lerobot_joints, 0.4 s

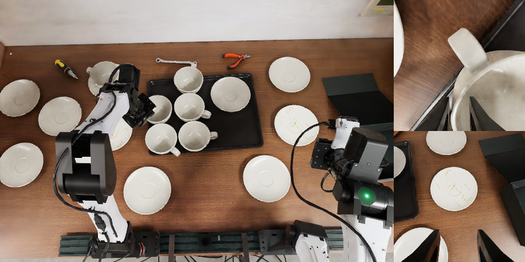R joints -14 48 52 -53 -1 -4, 242 -305 241, 65 -15 -75, -18 -98 4, 35. L joints -4 115 81 -46 7 -48, 408 203 59, 15 -14 -98, 66 -72 20, 21. Camera 31 24 920, 35 1 -94, -2 -100 -1
{"right_j1.pos": -13.8, "right_j2.pos": 47.5, "right_j3.pos": 51.8, "right_j4.pos": -52.5, "right_j5.pos": -1.1, "right_j6.pos": -3.9, "right_grip.pos": 37, "left_j1.pos": -4.2, "left_j2.pos": 115.2, "left_j3.pos": 80.9, "left_j4.pos": -45.7, "left_j5.pos": 7.1, "left_j6.pos": -47.6, "left_grip.pos": 22}

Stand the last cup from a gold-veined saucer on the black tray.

{"right_j1.pos": -13.8, "right_j2.pos": 47.5, "right_j3.pos": 51.8, "right_j4.pos": -52.5, "right_j5.pos": -1.1, "right_j6.pos": -3.9, "right_grip.pos": 38, "left_j1.pos": -3.7, "left_j2.pos": 109.0, "left_j3.pos": 82.6, "left_j4.pos": -49.9, "left_j5.pos": 5.5, "left_j6.pos": -47.8, "left_grip.pos": 23}
